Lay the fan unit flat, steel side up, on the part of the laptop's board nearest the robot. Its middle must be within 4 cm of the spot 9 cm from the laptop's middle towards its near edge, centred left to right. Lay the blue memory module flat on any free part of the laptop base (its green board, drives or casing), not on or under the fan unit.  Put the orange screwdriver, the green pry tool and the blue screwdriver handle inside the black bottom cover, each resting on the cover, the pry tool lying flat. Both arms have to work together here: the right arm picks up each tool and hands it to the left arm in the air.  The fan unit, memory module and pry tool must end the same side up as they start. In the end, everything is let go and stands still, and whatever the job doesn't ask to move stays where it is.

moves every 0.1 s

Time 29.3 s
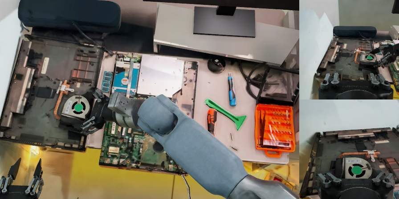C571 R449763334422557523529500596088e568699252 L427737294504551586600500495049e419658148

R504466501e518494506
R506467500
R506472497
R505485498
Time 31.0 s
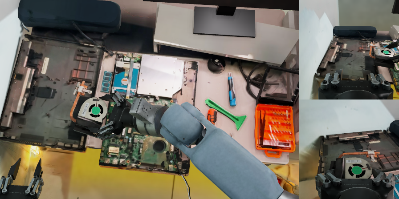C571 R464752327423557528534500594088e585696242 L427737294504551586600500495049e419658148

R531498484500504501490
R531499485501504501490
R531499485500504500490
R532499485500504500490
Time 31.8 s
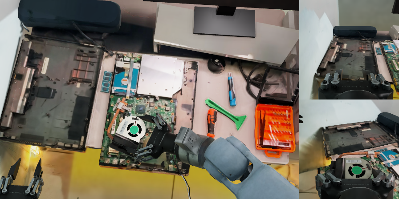C571 R491753314426557537545500589088e604688221 L427737294504551586600500495049e419658148

R528505487500504499490
R523510487500503500490e509491477
R525516488500503501490e507492477
R520516491
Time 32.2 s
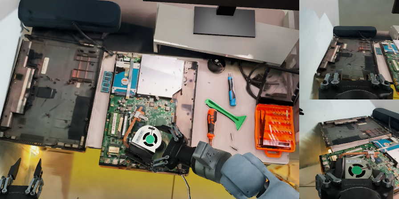C571 R500757309428557540549500587088e608684213 L427737294504551586600500495049e419658148

R511515496500502499490
R503513500
R501512499
R500508499
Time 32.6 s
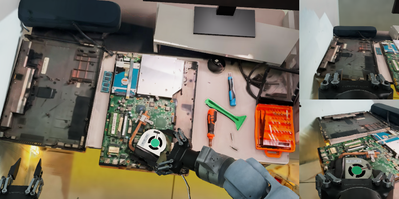C571 R503762308429557541550500587088e608684212 L427737294504551586600500495049e419658148

R499503500
R498502500
R497500500500500500517
R498500500500500500517
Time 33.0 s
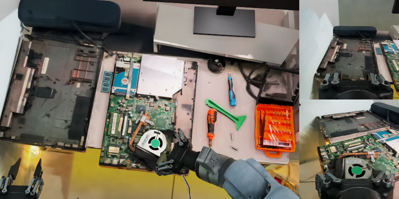C571 R503762308429557541550500587093e608684212 L427737294504551586600500495049e419658148

R498500500500500500515
R498500500500500500506
hold
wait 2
R498489501500501500500
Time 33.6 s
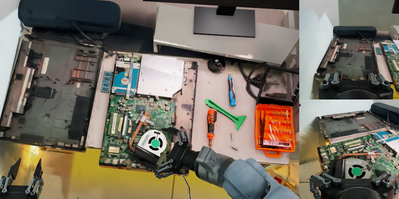C571 R502762308429558541550500586103e608684211 L427737294504551586600500495049e419658148

R499477501499503500500
R501470504496509498500
R502470507493514496500
R504473508493515497496
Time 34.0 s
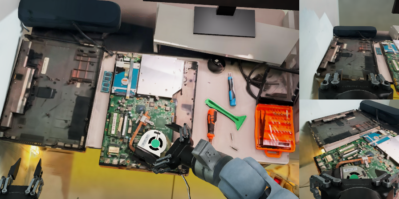C571 R504752310439564546563504578103e607684208 L427737294504551586600500495049e419658148

R510478509494515498500
R519487509493515497489
R522490508493515496491
R525493510493516496486
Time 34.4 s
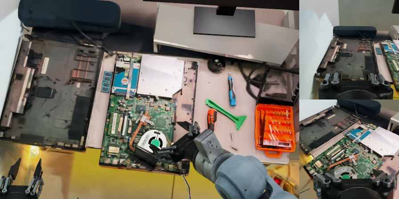C571 R512747313453572551580510560092e605684206 L427737294504551586600500495049e419658148

R526494510493515496491
R527496510494514494487e528480540
R526495509494514495491e517486533
R525496509493514495486
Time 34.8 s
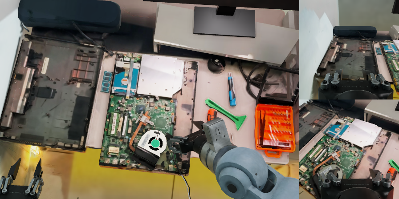C571 R524746315470581551592510538078e615678219 L427737294504551586600500495049e419658148

R526498510493514495490
R524500511494514496486e498502517
R524502510493515496491
R524506510493516496486
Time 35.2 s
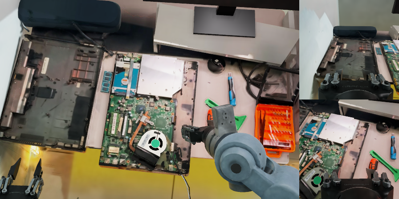C571 R535747318486588546598507517062e613680225 L427737294504551586600500495049e419658148

R522507510494515496490e491507515
R515506506496509497494e502496519
R513506507497507497491
R514509504496508497492
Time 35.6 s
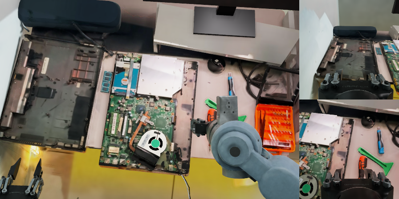C571 R541749320496591541600503502051e612681230 L427737294504551586600500495049e419658148

R511508505496508498494e501496517
R510506505497507499500e506491520
R510503505499504498500
R507504501498503498494
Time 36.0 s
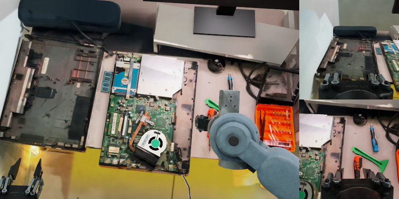C571 R544751321501593538600502493047e612680236 L427737294504551586600500495049e419658148

R506505501498503499495e506490515
R504505502498504499500e508487519
R509504503499503498500
R506504502499503499500
